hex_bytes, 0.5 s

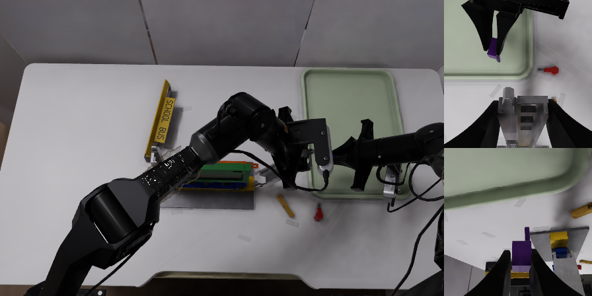R 270 818 302, -59 79 17, -27 1 -96, 14. L 170 722 266, 55 84 -2, -1 -1 -100, 36. Camera 929, 1 93 37, 100 -1 0

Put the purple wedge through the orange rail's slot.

6BA85684D7B067B8CFFFF800800800800800800FFF
